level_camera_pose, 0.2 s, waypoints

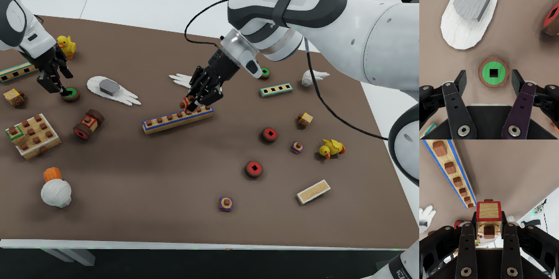R 43 586 479, -54 73 -41, 32 -27 -91, 32. L -319 668 567, 27 96 3, 9 0 -100, 68. Camera 714, 14 84 53, 99 -16 0
R511646370446573459532473409032 L420667392527596503509500400068

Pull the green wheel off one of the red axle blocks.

R526649360467587464569496428000 L418662390524597503509500400068
